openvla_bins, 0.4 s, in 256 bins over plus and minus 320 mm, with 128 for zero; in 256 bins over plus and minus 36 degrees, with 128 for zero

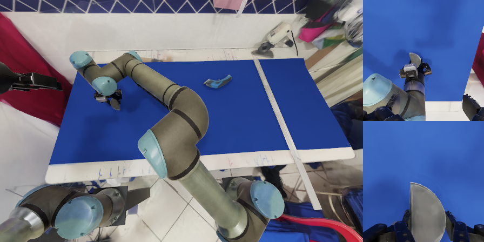R -396 -110 807, -3 42 91, -97 20 -13, 49. L -416 -102 414, -7 -6 100, -100 5 -6, 88. Camera 763, 4 -41 -91

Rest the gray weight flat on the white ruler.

138 109 106 128 128 128 27 128 128 128 128 128 128 255
